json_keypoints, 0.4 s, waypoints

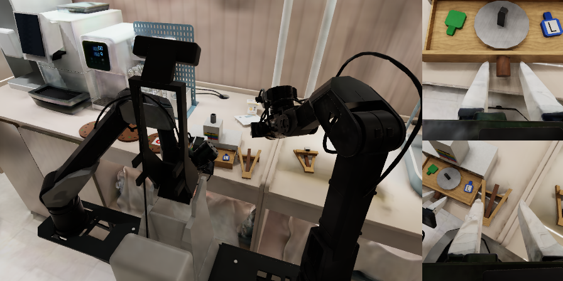R 371 -135 189, 68 36 -64, 47 -88 -1, 41. L 350 54 19, 79 4 -61, 5 -100 0, 39. Camera -317 -201 652, 76 26 -59, 32 -95 0
{"right": {"points": [290.0, -179.2, 265.9, 356.7, -108.4, 189.2, 385.5, -162.5, 188.7]}, "left": {"points": [255.6, 49.1, 92.7, 351.8, 24.2, 19.2, 348.7, 83.5, 19.1]}}

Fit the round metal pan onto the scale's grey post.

{"right": {"points": [290.0, -179.3, 264.1, 356.3, -108.9, 186.8, 384.8, -162.2, 186.4]}, "left": {"points": [232.8, 48.1, 110.6, 329.1, 23.4, 37.1, 325.9, 82.9, 37.0]}}
